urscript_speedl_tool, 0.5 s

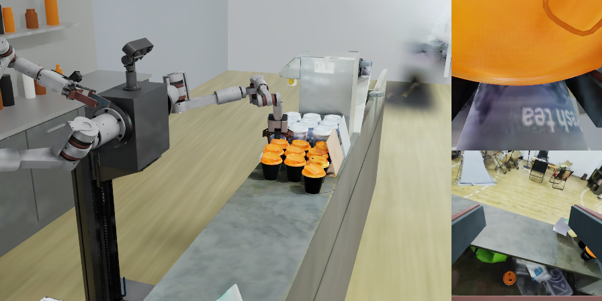R -344 379 1411, 89 35 -29, -20 -26 -94, 78. L 237 774 2223, 9 81 59, -99 0 15, 72. Camera 837, 0 34 94, 100 0 0

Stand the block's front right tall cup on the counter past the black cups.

speedl(in_tool([0.000, 0.000, 0.000, 0.00, 0.00, 0.00]), a=5) # right
rq_move(0) # right
speedl(in_tool([-0.077, 0.041, -0.106, 0.00, 0.00, 0.00]), a=5) # left
rq_move(31) # left
